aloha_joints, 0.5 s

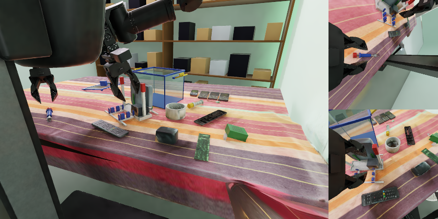R joints 97 -162 -66 -118 39 -37 89, 264 -60 96, 30 -20 -93, -77 52 -36, 60. L joints 76 119 12 -83 15 -56 -34, 165 311 71, -47 -55 -69, -76 65 0, 40. Camera -361 -415 321, 88 28 -38, 31 -95 0
[1.325, 2.074, 0.206, -1.443, 0.267, -0.981, -0.591, 0.43, 1.687, -2.824, -1.144, -2.068, 0.683, -0.643, 1.546, 0.64]

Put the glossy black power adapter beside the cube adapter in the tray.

[1.325, 2.074, 0.206, -1.443, 0.267, -0.981, -0.591, 0.43, 1.628, -2.841, -1.119, -2.107, 0.653, -0.597, 1.532, 0.67]
